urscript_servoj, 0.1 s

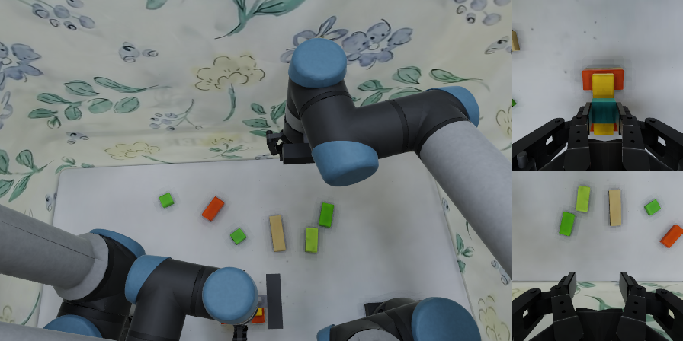R joints -168 -102 122 -110 -90 192, 344 -102 220, 0 0 -100, 0 100 0, 50. L joints -284 -108 152 -134 -90 -13, 68 32 72, 0 0 -100, -100 2 0, 27. Camera 9 -10 931, 40 0 -92, -5 -100 -2
servoj([-2.9367, -1.7814, 2.1320, -1.9211, -1.5676, 3.3462]) # right
rq_move(104) # right
servoj([-4.9592, -1.8764, 2.6491, -2.3449, -1.5673, -0.2333]) # left
rq_move(174) # left

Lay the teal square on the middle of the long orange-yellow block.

servoj([-4.9589, -1.8585, 2.6562, -2.3680, -1.5675, -0.2337]) # left
rq_move(255) # left
